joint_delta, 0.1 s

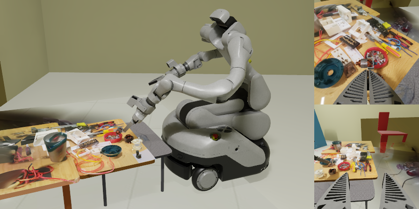R joints -130 -13 16 -164 22 -19 -9, 336 -270 239, 91 0 -42, 0 -100 -1, 98. L joints 14 39 44 -101 -64 61 10, 608 39 96, 47 -42 -77, -60 -80 7, 2. Camera 1018 1690 864, -32 -88 -34, -94 34 0

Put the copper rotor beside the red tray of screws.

R500500500500500500500502 L495497549483535458443498
